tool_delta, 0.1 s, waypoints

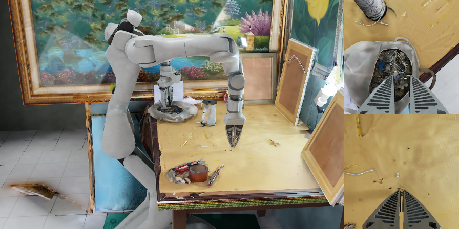R 302 786 1720, 0 100 0, 100 0 0, 5. L -28 721 2157, 3 100 4, -64 5 -77, 38. Base. Camera 823, 0 34 94, 100 0 0

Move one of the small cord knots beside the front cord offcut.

R514450498501500487499 L500500500499499500501 B500500501
